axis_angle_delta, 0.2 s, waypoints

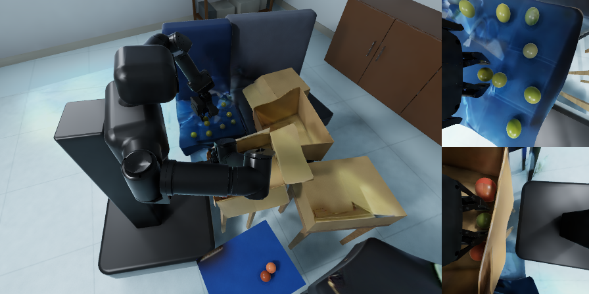R 270 -32 117, 0 3 -100, 2 100 3, 47. L 307 476 26, 0 0 -100, -96 -27 0, 47. Camera 110 -566 1126, 17 57 -80, 96 -28 0

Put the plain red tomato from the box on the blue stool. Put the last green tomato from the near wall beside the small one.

right position: 0.3 0.2 2.5; rotation: 0.71 0.15 -0.68 1.5; gripper: 4.8
left position: 0.2 0.3 2.5; rotation: 0.38 -0.10 -0.92 3.2; gripper: 4.9
